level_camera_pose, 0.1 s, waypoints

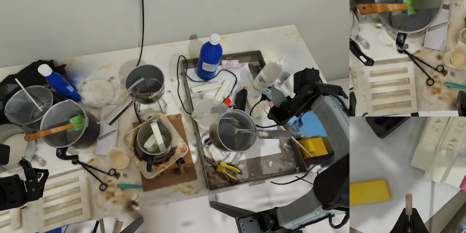R 386 692 272, -12 99 12, 78 2 62, 4. L -363 484 28, -8 89 46, 98 -1 19, 97. Camera 794, 1 93 36, 100 -1 0
R596673318488599512578502562004 L409621257492589546598499519097

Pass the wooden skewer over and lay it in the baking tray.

R599680316488598514580501560000 L409621257493589546598499519098
